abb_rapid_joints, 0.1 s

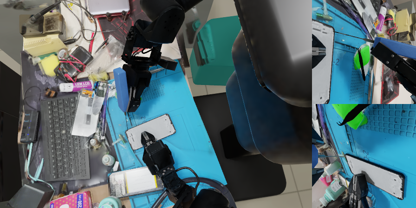R joints 26 -33 10 -118 135 -43 -16, 277 -122 85, 39 69 -61, -44 72 54, 39. L joints 15 27 -40 -97 -5 5 -25, 237 -21 27, 30 -81 -51, -94 -33 -2, 1. Camera 223 97 840, -4 -26 -96, -99 16 0
T_ROB_R: MoveAbsJ [26.1,-33.3,10.3,-117.8,135.4,-42.9,-16.1], vmax, fine, tool0;
T_ROB_R: g_MoveTo 38.7;
T_ROB_L: MoveAbsJ [15.0,27.4,-40.2,-96.8,-5.2,4.7,-25.3], vmax, fine, tool0;
T_ROB_L: g_MoveTo 1.3;

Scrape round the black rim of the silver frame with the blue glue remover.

T_ROB_R: MoveAbsJ [29.0,-34.1,9.6,-119.0,135.6,-41.5,-16.4], vmax, fine, tool0;
T_ROB_R: g_MoveTo 0.0;
T_ROB_L: MoveAbsJ [15.4,27.6,-40.2,-95.9,-5.5,5.3,-24.7], vmax, fine, tool0;
T_ROB_L: g_MoveTo 1.7;
